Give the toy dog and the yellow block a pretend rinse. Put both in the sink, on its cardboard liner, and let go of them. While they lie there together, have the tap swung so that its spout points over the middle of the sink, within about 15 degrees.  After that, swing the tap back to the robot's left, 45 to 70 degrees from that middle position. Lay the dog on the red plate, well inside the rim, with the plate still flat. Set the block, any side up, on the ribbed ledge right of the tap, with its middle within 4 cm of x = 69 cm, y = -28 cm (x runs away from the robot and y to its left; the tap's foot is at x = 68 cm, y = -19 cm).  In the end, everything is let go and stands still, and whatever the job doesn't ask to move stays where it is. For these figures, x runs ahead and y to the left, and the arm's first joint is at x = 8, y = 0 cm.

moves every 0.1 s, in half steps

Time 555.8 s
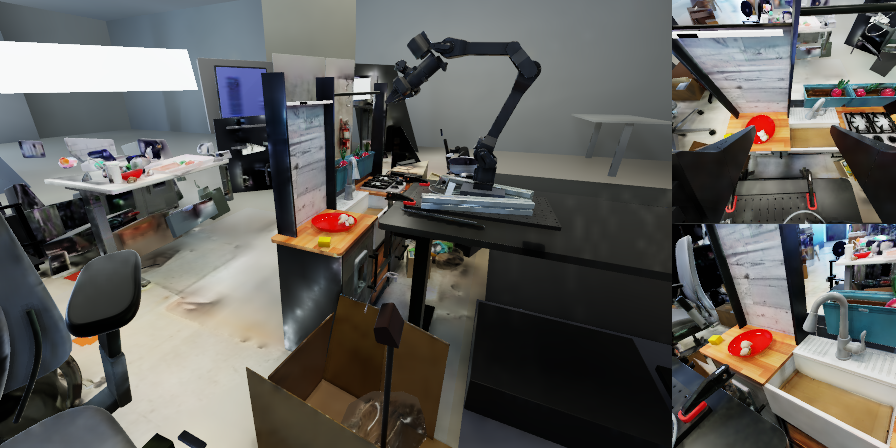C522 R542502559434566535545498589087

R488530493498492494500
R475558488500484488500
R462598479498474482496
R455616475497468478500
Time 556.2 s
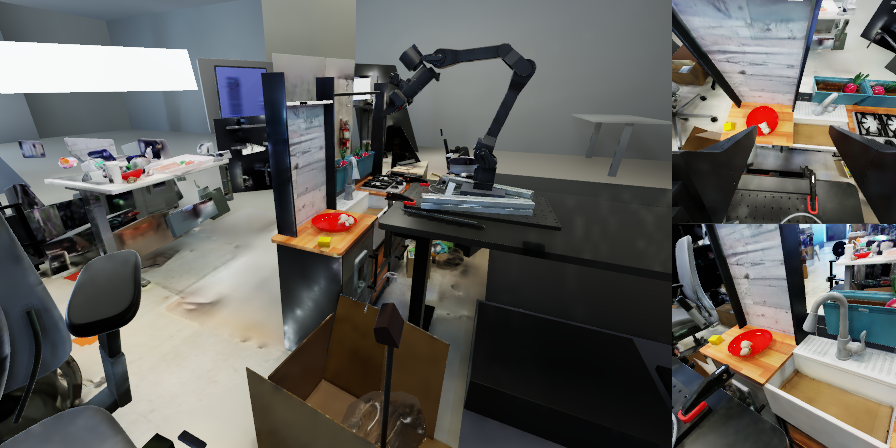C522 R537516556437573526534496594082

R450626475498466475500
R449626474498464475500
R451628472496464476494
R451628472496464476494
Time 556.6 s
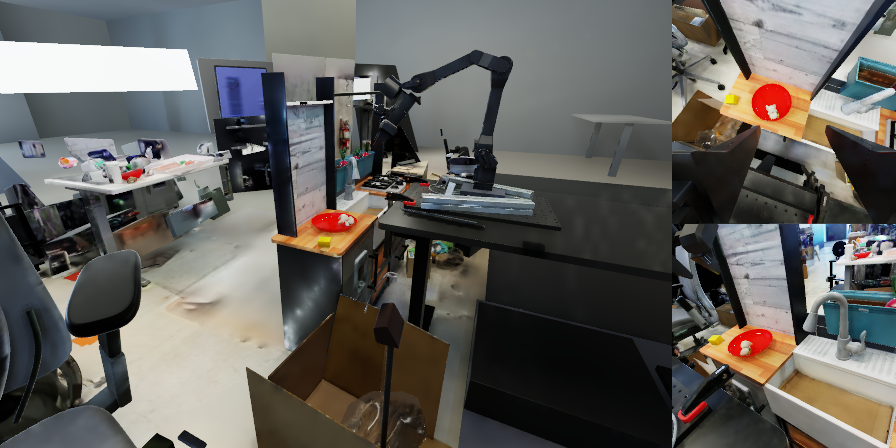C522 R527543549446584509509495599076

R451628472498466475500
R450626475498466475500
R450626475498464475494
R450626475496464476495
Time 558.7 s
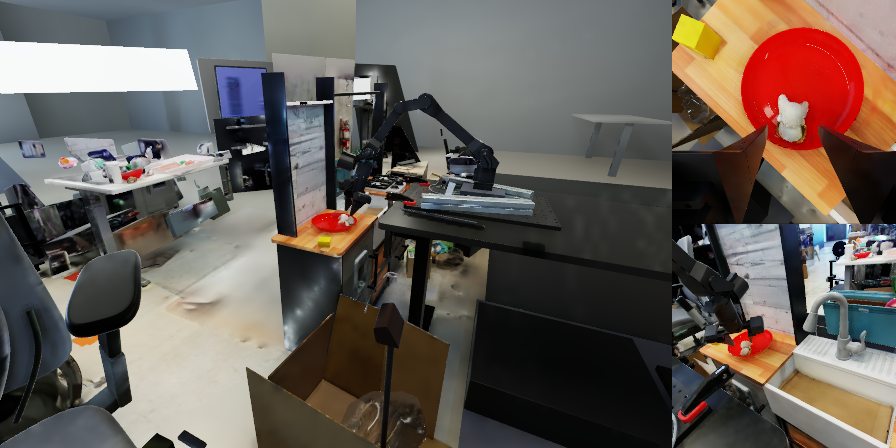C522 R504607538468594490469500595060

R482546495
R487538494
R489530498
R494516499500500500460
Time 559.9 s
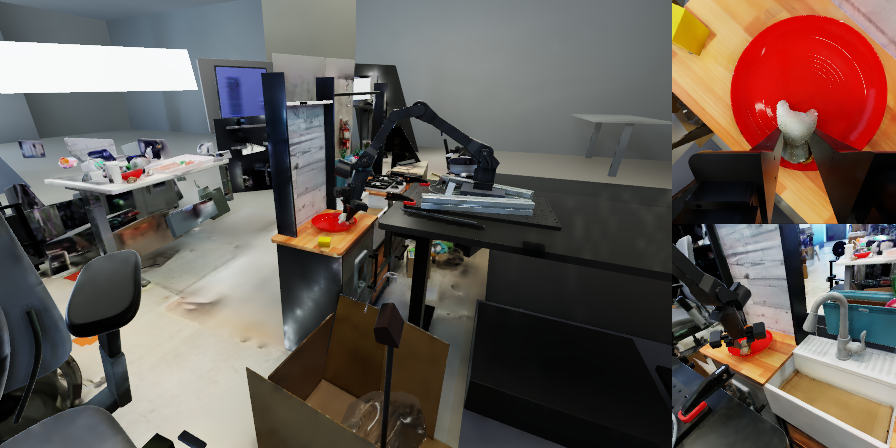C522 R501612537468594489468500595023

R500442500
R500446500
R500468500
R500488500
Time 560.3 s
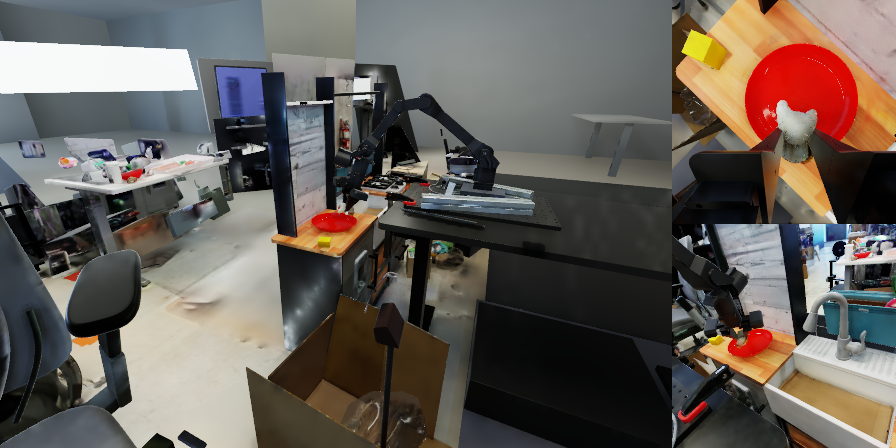C522 R501603538468594489468500595023

hold
hold
R516500528501510502490
R532500553501518504490
R553500588500530507490
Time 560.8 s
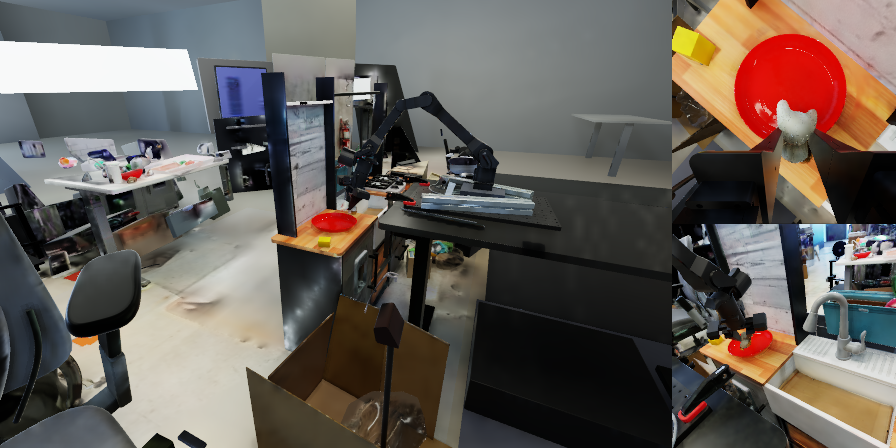C522 R505603545465593492476499597023

R562498603499536510490
R568498615499538510490
R568498615502538511490
R568498615502538511490
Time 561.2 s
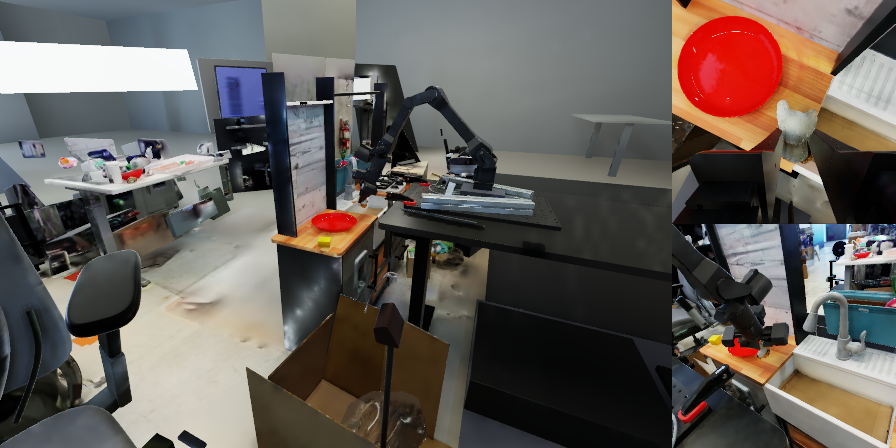C522 R518602568458591503502498600022

R568498615499540510490
R568498615499540510490
R570500614502540511490
R561520608501538509490
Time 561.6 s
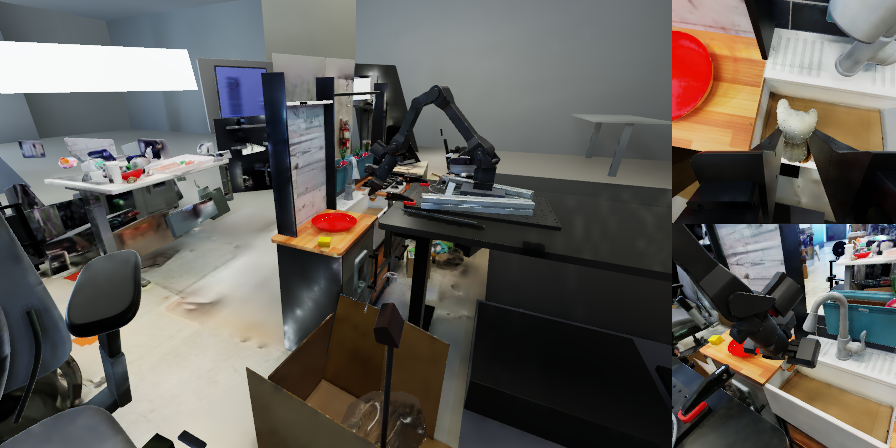C522 R531602593455588516530498595022

R554538604500536507490
R527574571498522501490
R505602540497508495490
R488608518495500489490
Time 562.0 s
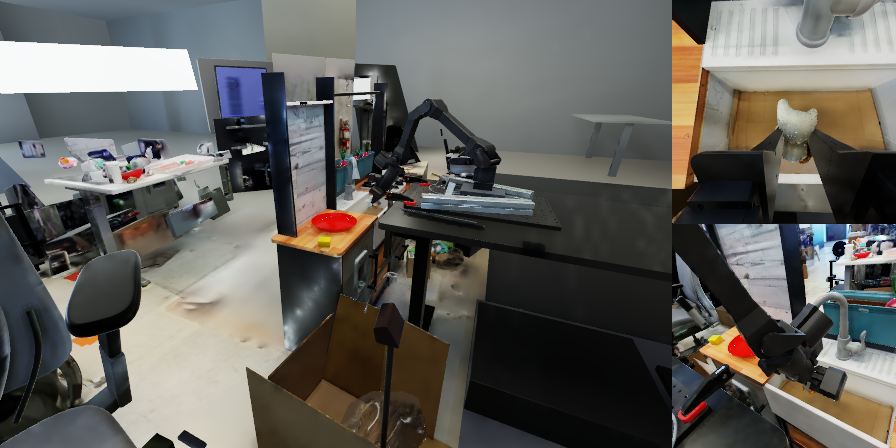C522 R536619605458588520543500590022

R484602513493500486490
R483580511493500486490
R484562508494500487490
R491544504497500492490
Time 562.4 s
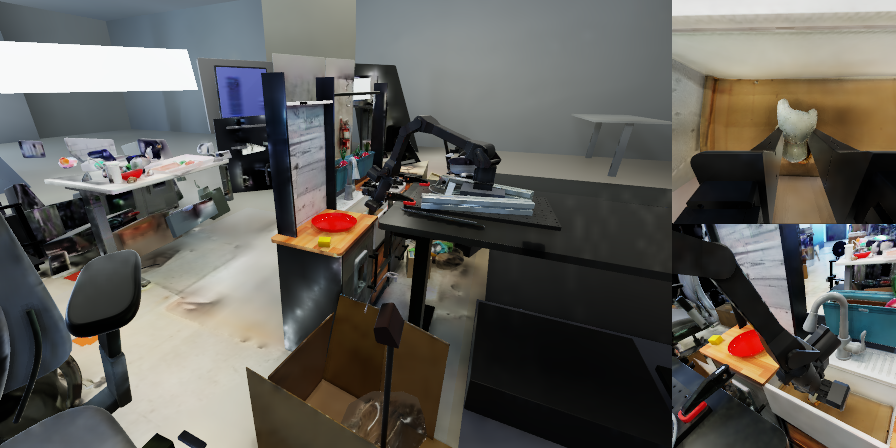C522 R533634607467593516542499591022

R498534501
R500518500500500500540
R498506501499500503540
R499498503501500502530
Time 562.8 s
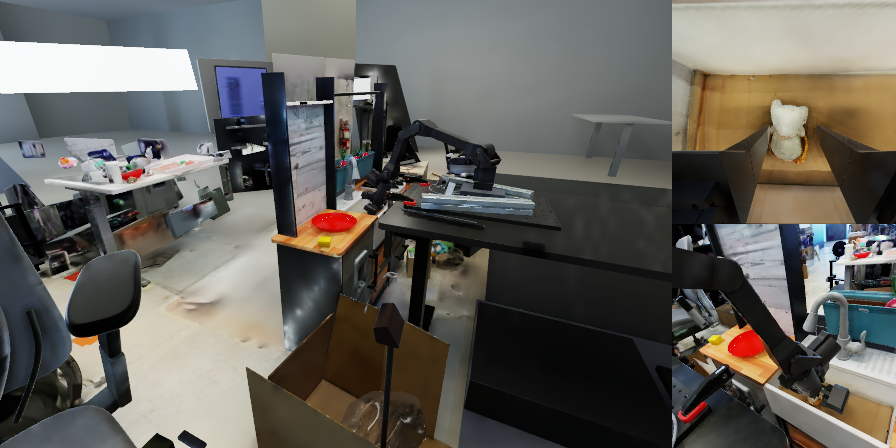C522 R533638607467593516542499591059

R501500502500500500508
hold
hold
hold
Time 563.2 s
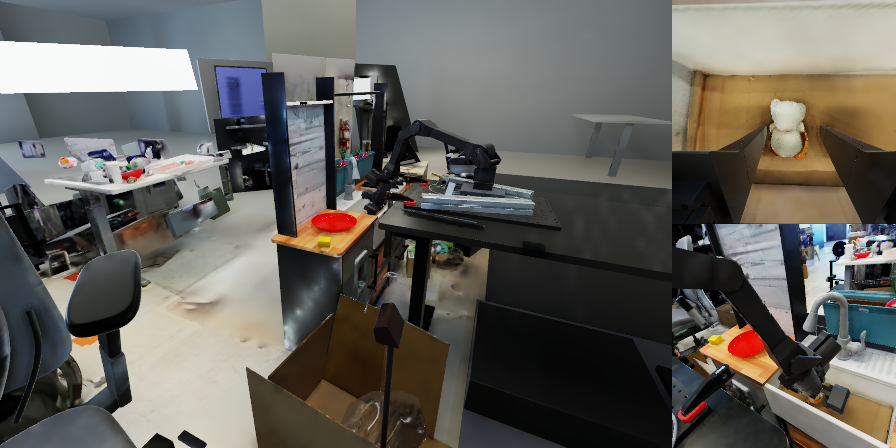C522 R533638607467593516542499591062

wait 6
R505470497503500505500
R510440493506500513500
R514410493507500514500
R514392493506500513500
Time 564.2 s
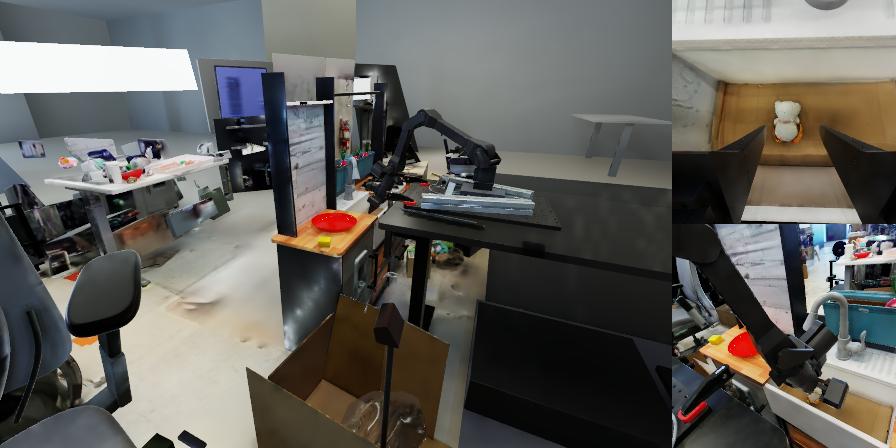C522 R535624606460590519543500590062

R512382482504500509506
R510380475505500508506
R489404440503500505500
R469430408
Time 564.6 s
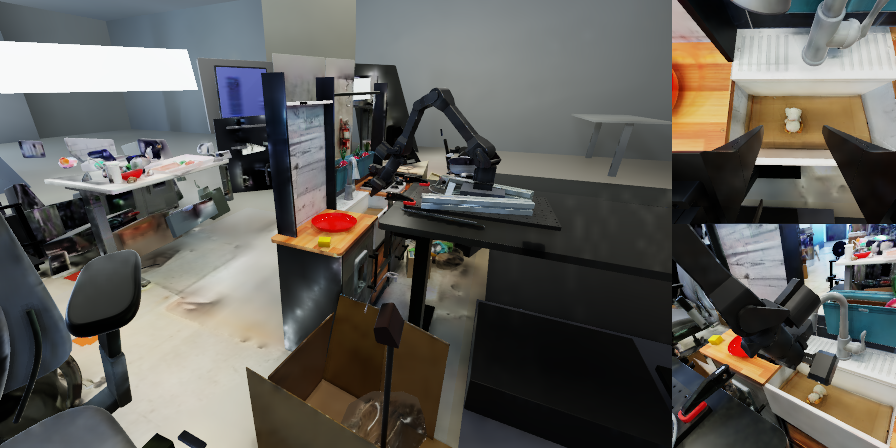C522 R535603598456587521542499591068

R453462388
R449482385
R449490385
R448490384
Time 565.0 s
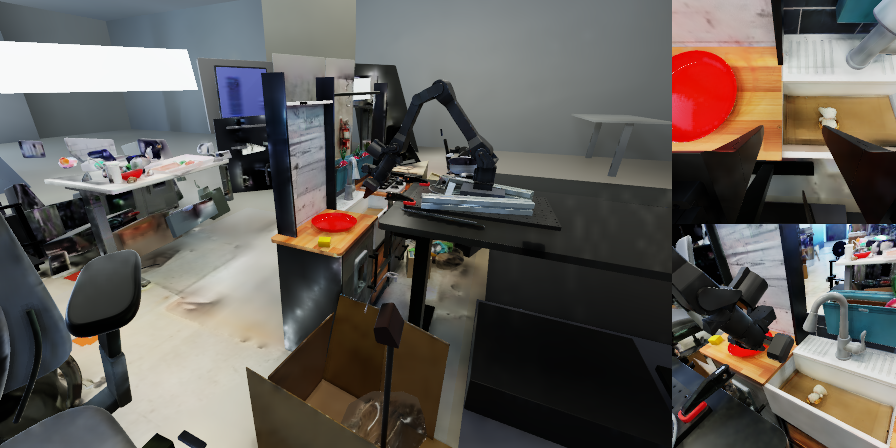C522 R525598575456587521542498591068

R446490385
R446492385
R446494385500496500500
R447494386501492497500
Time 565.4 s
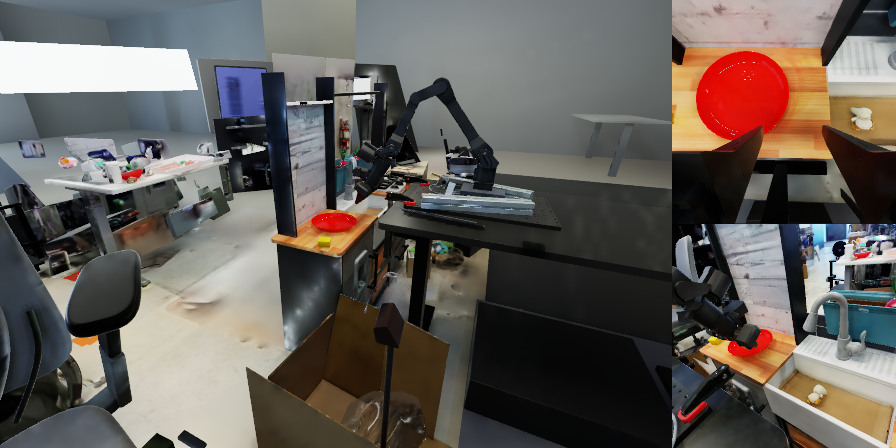C522 R514597552457588521540498592068

R446498385498490494500
R446498385497490492500
R446500385497490492500
R446500385497488492500
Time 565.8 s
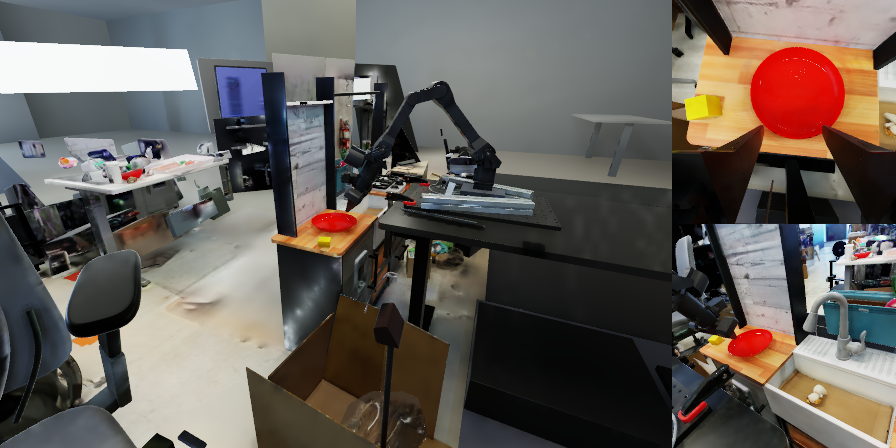C522 R504597528460590517532497595068

R446500385497488492500
R446500385498488494500
R444498386498490494500
R447498389498490494500
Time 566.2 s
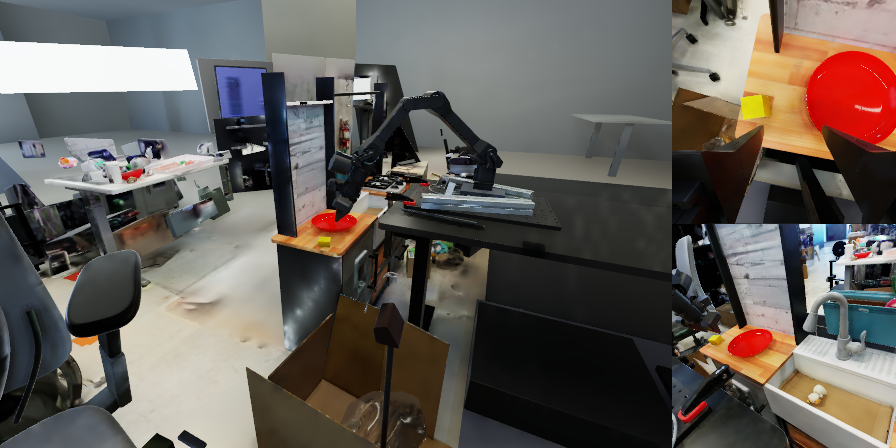C522 R493598505463592513524496597068

R459498412498492494500
R470500436499494496500
R484500468
R495500489
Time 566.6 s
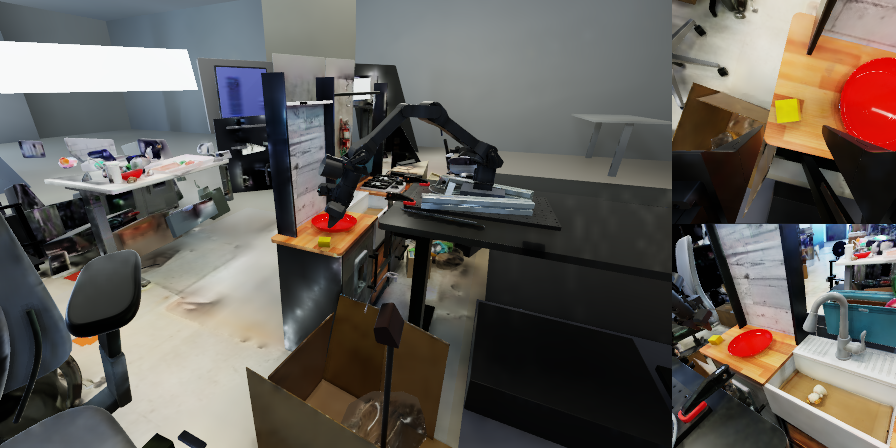C522 R488598493465593511520496598068

hold
hold
hold
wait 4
R490522499500494500500
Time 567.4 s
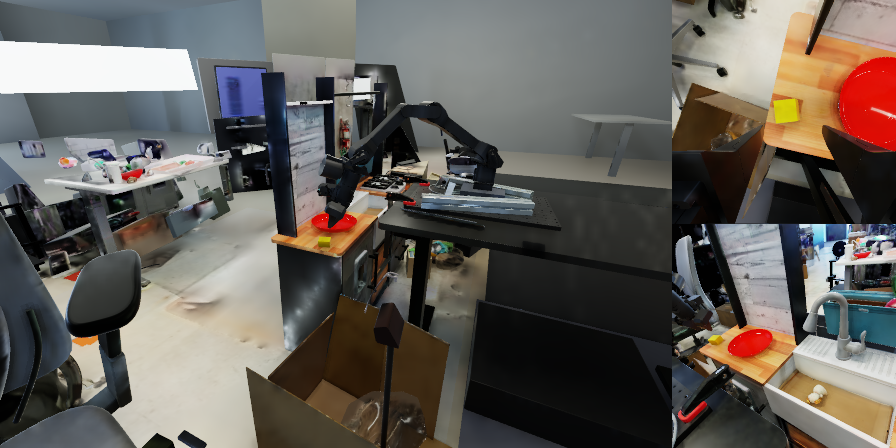C522 R487599494465593511521496598068

R477542498498490501500
R473556499498490501500
R474556500500490500500
R478548503
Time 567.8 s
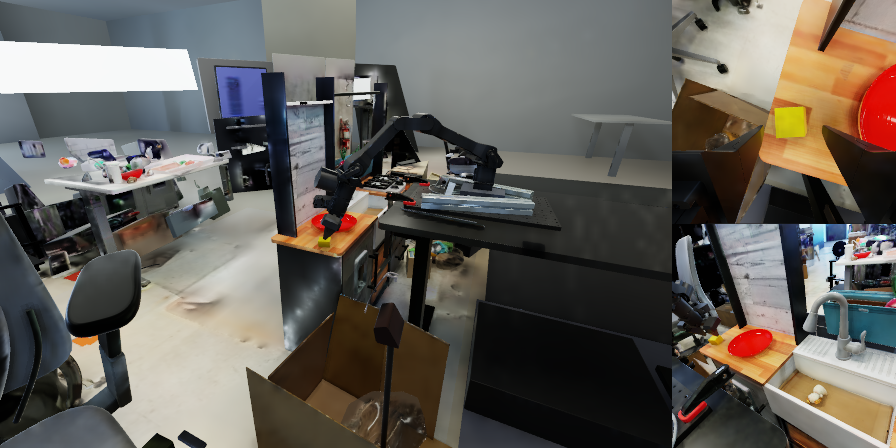C522 R483610494465593509514496599068

R479540501
R483532504
R487524502
R494514502500500500460
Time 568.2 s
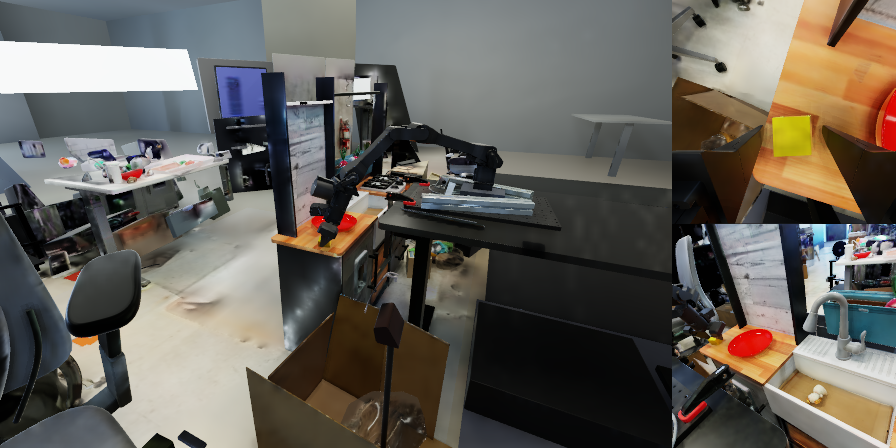C522 R480616494465593508514496599060

R497504499500500500460
R499500498500500500468
R500502500500500500487
R499500498500500500489
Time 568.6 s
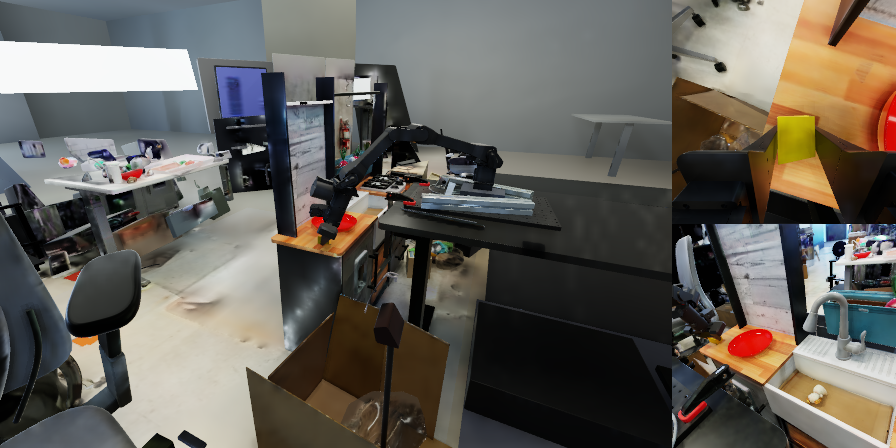C522 R480616494465593508514496599032

R499500498500500500489
R498500501500500500489
R500476500
R503452498
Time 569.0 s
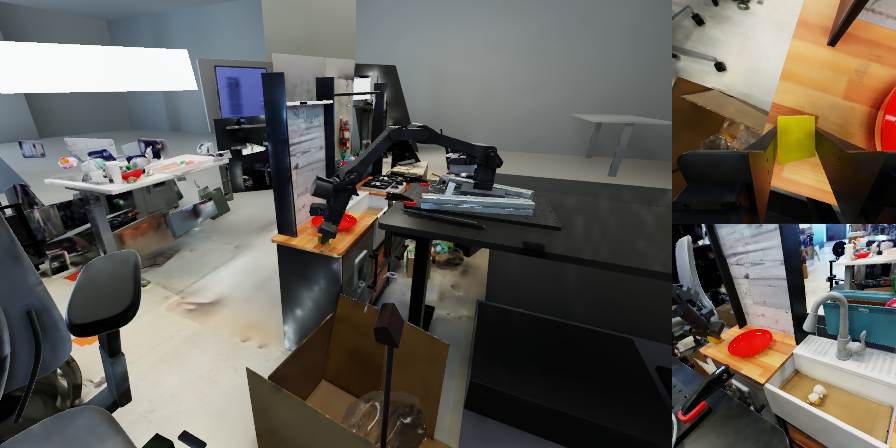C522 R480614494465593508514496599032

R505440497
R503440498
R503468501
R500490500
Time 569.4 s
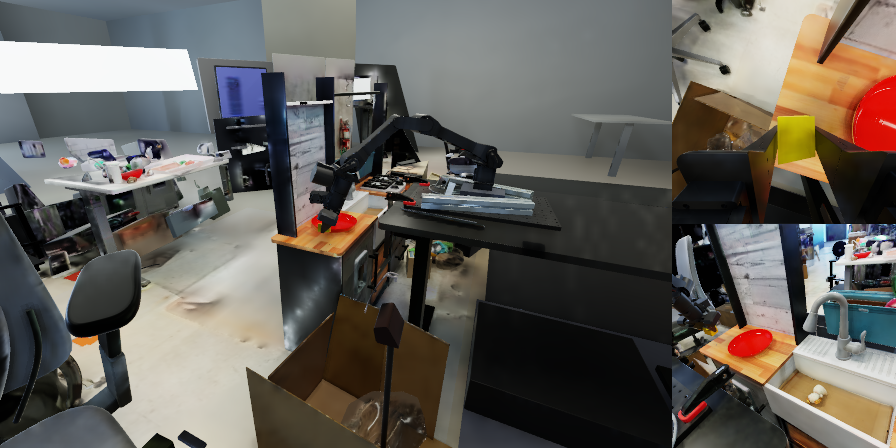C522 R480604494465593508513496599032

hold
hold
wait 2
R515500526498504501490
R529500555499506503490
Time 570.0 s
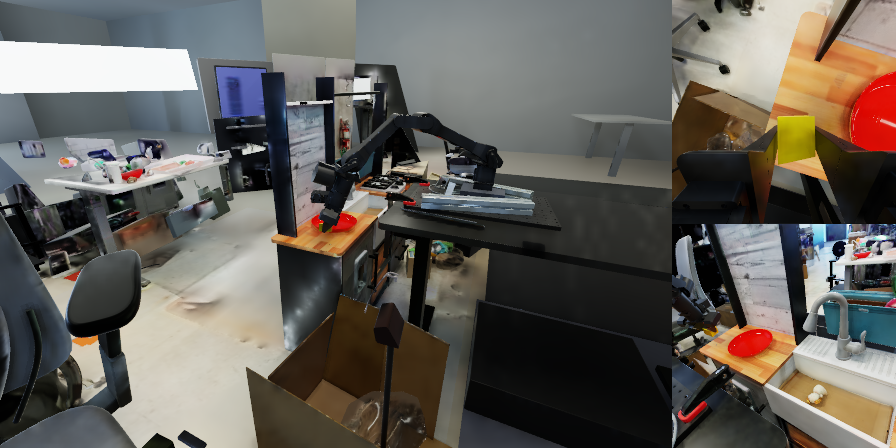C522 R482605496465593508515497599032

R548502591501510502490
R560500609501510502490
R564500616501512502490
R563500619501512502490
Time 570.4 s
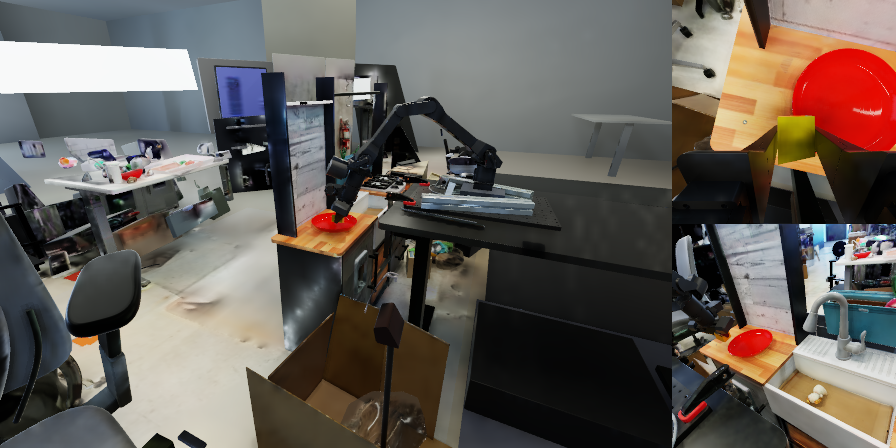C522 R494604518464593512523497597032

R565500618501512502490
R565500618499512503490
R565500618499510503490
R565500618501510502490
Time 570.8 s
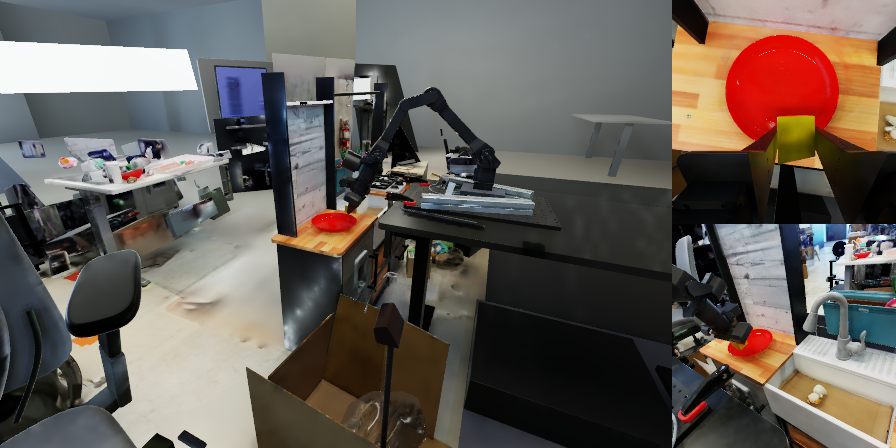C522 R507604542464592514531498595032

R565500618501512502490
R564500616501512502490
R564500616499512503490
R562500617502512503490
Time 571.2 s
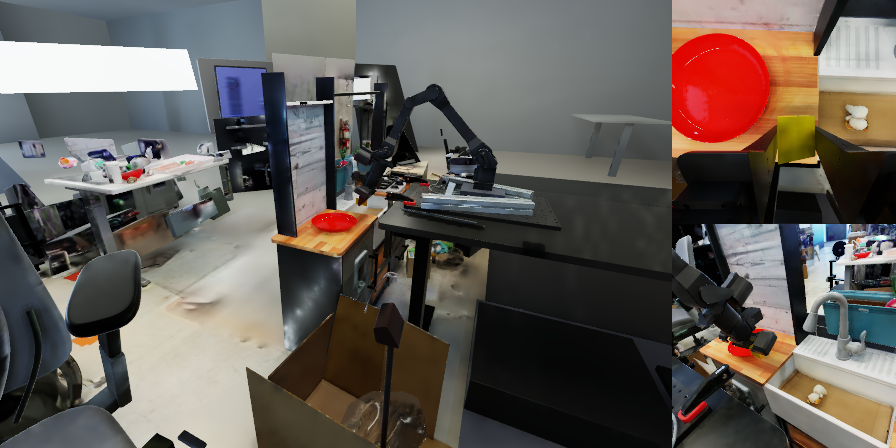C522 R519604566463591518540498592032

R563502619501508502490
R562504617
R559504619
R557506620
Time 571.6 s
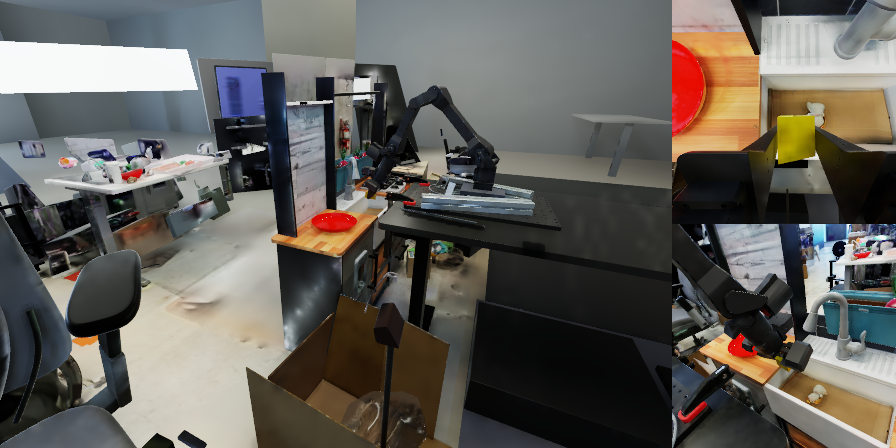C522 R531604590463591519542499591032

R558506618
R559506619
R551520617
R541534617
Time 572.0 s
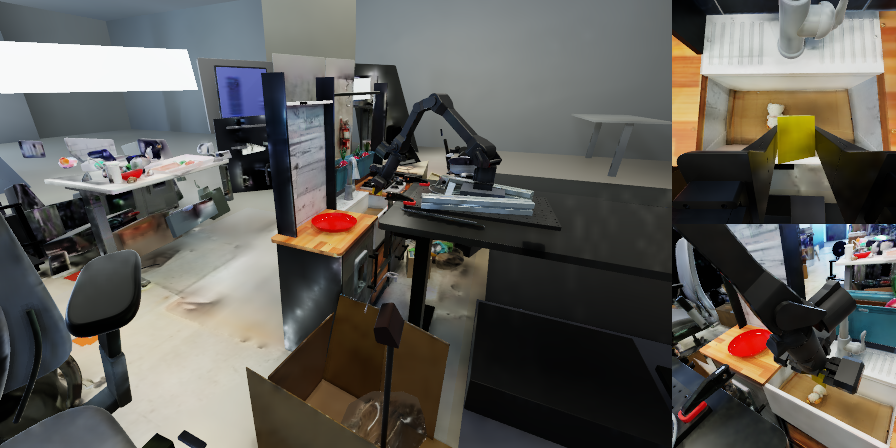C522 R541607614462591518542499591032

R508564593498500497490
R484588568496500493490
R465598542496500493490
R465596530497500495490
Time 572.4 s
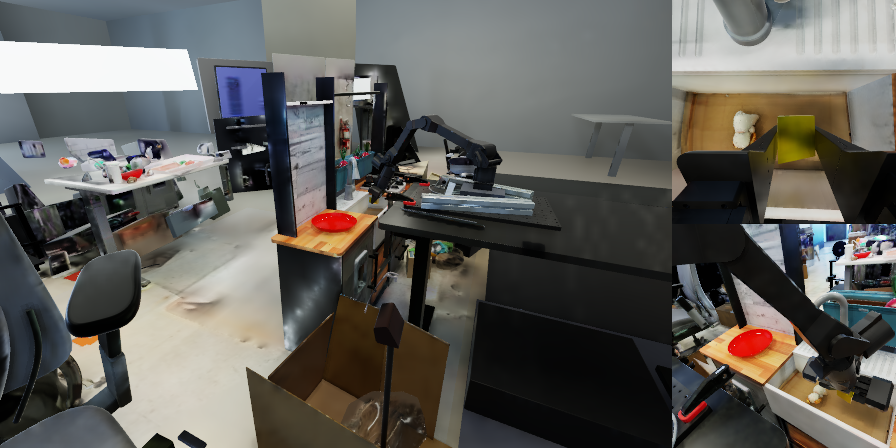C522 R538625627466593516542500591032

R469578518
R474562512
R489546505
R497534502
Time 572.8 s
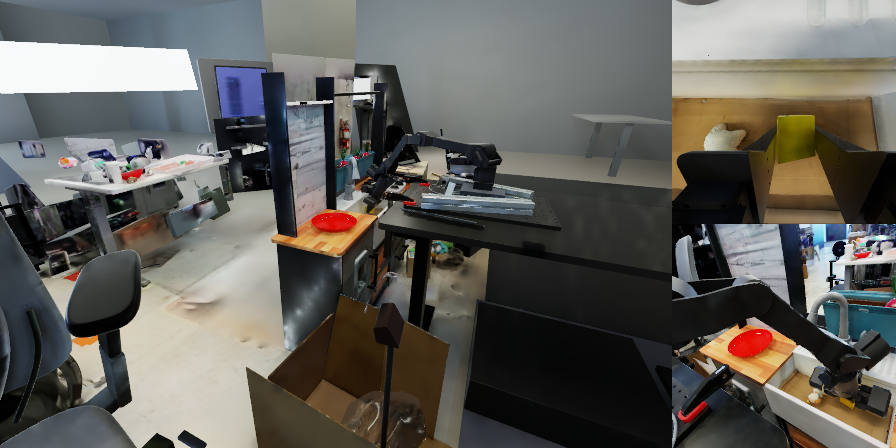C522 R534637628466593515542500591032

R500518500500500500529
R498506501500500500529
R500500500500500500521
hold
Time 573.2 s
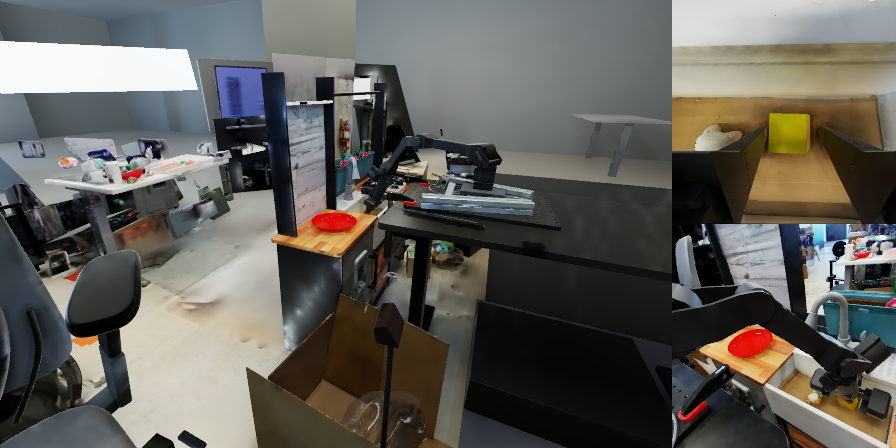C522 R534639628466593515542500591061

hold
hold
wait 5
R507472496
R514442493
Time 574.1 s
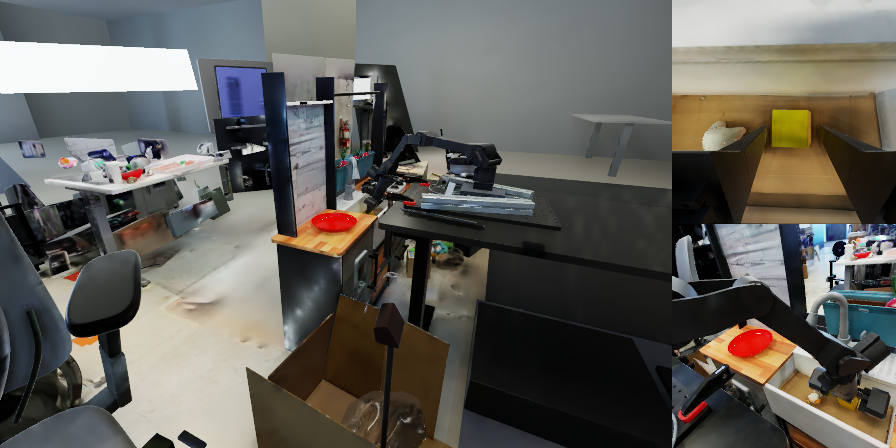C522 R535635627467593515542501591061

R526412485
R539396479
R536390464
R528388455
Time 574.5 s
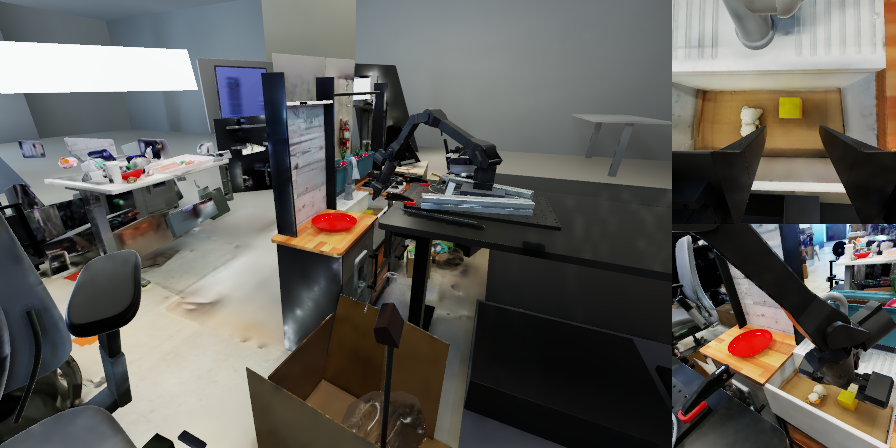C522 R542614623466593515542500591061

R496394443512512514500
R472402435523526528500
R449412426525532534500
R441414424524532532500
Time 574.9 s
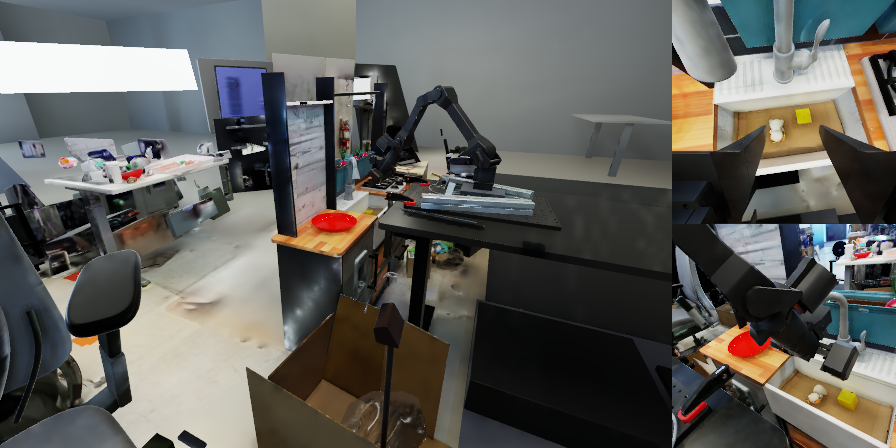C522 R536594610456583534557497582061

R439418425522530531500
R440420427522530531500
R454436444518524524500
R464452456515518519500
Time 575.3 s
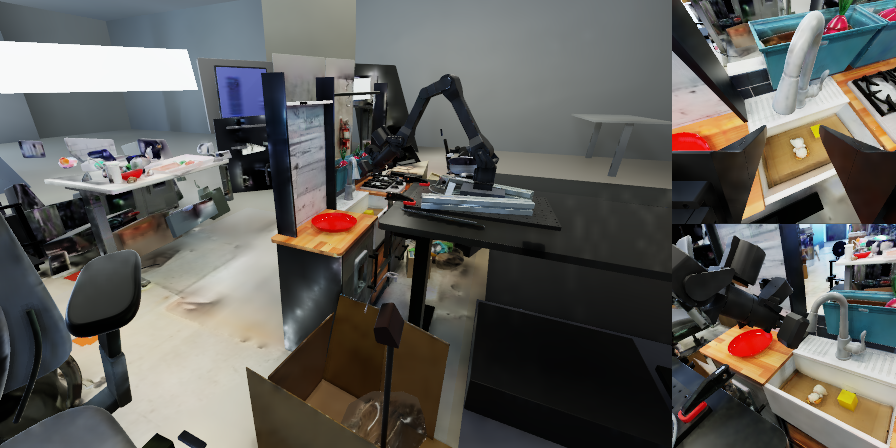C522 R526579598450568554572497570061

R482474480508508509500
R496492493
hold
hold
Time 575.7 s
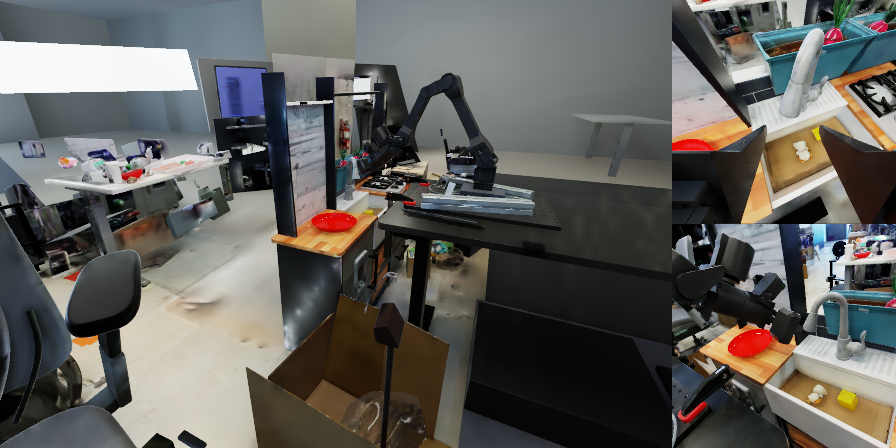C522 R525577596450565557573497568061

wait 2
R485502517
R473508535
R466510544
R465512545
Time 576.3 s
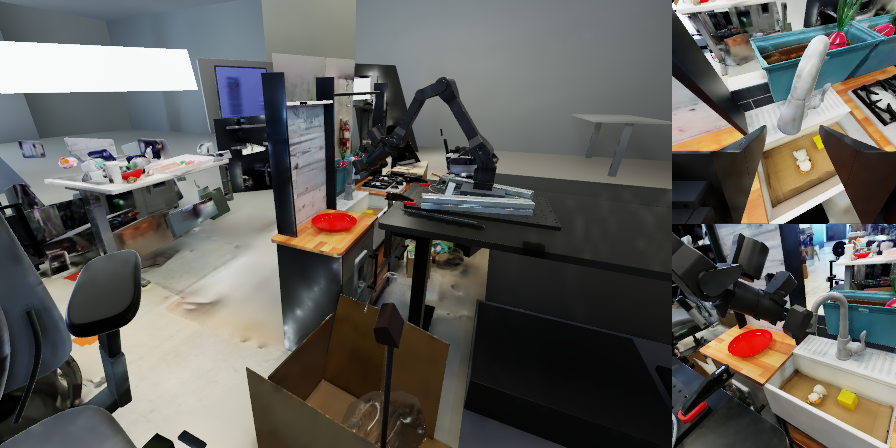C522 R519578603450565557574497568061

R465510542
R468510538
R483506521500502500470
R495502508500502500470
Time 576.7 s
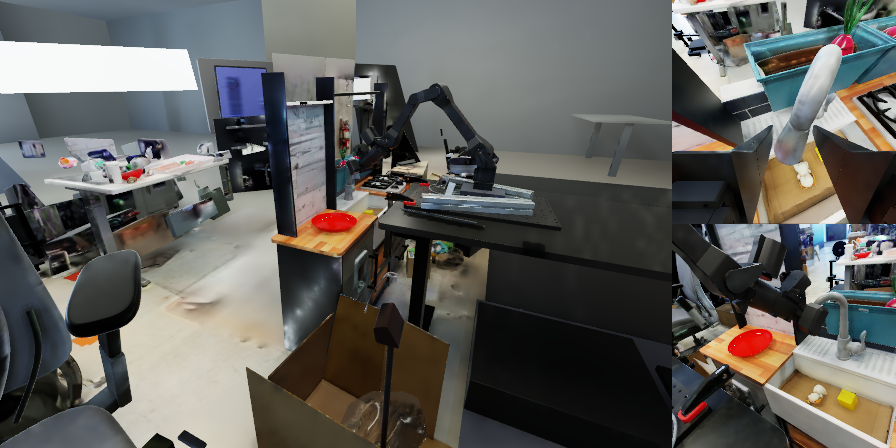C522 R514580609450565557574497568037

R499502498498500501485
hold
hold
hold
hold
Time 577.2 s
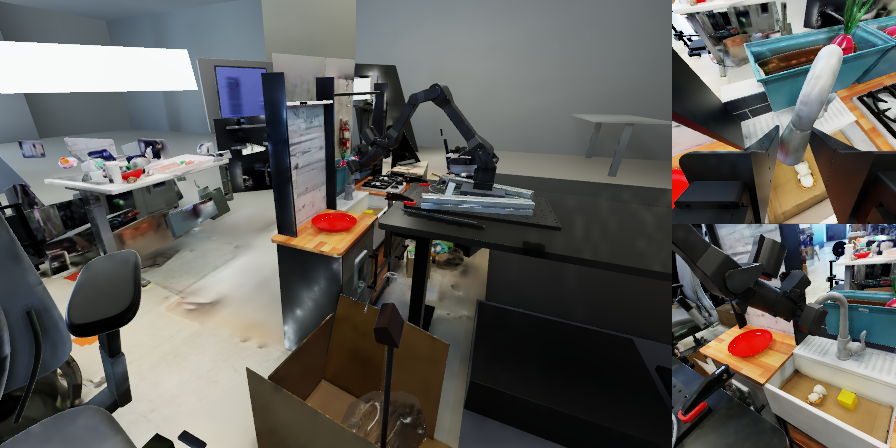C522 R514580609450565557574497568031

R517502508500494500500
R535502513500488500500
R545504521499484498500
R543500525502484499500
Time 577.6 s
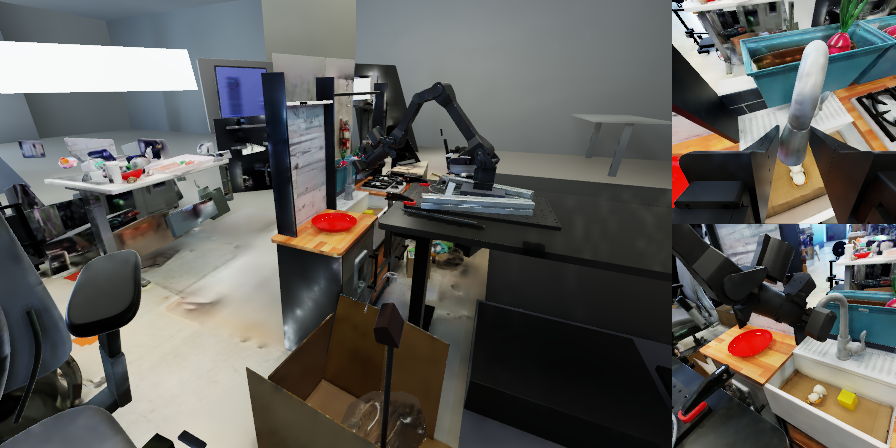C522 R520580611445565552568498573031

R537498531500484500500
R536500534500484500500
R530498538500484500500
R525498538500486500500
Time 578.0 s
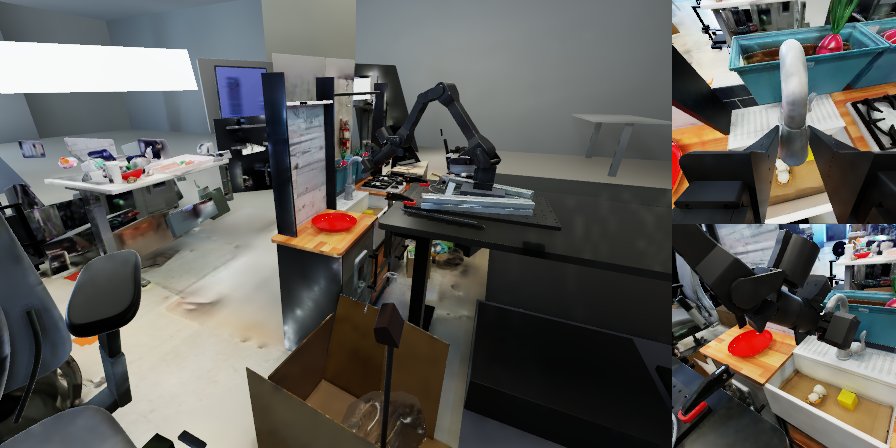C522 R526580618439565546559499580031

R511498521500492500500
R504500507
hold
hold
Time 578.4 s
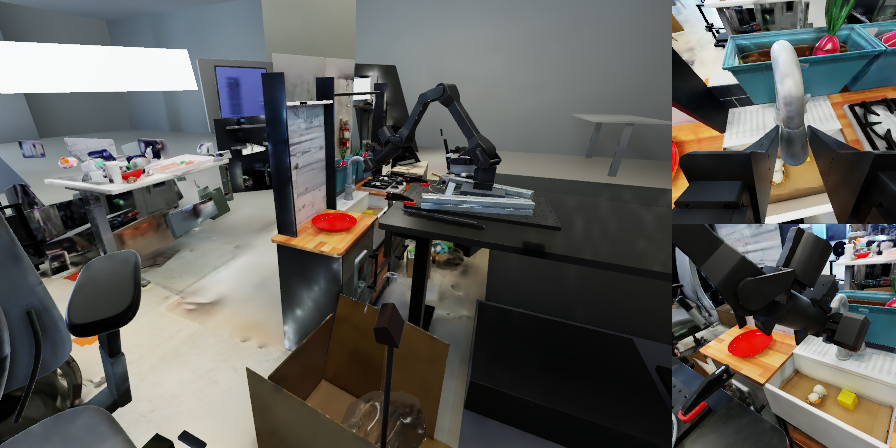C522 R528580620439565544558498582031

hold
R488500482500508500500
R473498463500516500500
R462500453500520500500
